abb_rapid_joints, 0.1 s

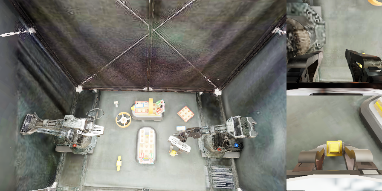R joints -5 -8 54 48 38 78, -74 -183 63, -44 27 -86, 50 86 1, 30. L joints 1 -44 43 0 90 -90, -2 334 200, 0 -1 -100, 0 -100 1, 45. Camera -219 19 1228, 44 2 -90, 3 -100 0
T_ROB_R: MoveAbsJ [-4.9,-7.8,53.9,47.6,37.9,78.3], vmax, fine, tool0;
T_ROB_R: g_MoveTo 30.3;
T_ROB_L: MoveAbsJ [1.3,-44.1,42.9,-0.2,90.1,-89.8], vmax, fine, tool0;
T_ROB_L: g_MoveTo 45.3;

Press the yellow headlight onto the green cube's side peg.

T_ROB_R: MoveAbsJ [-4.6,-7.3,54.2,47.5,37.7,78.8], vmax, fine, tool0;
T_ROB_R: g_MoveTo 0.0;
T_ROB_L: g_MoveTo 45.9;
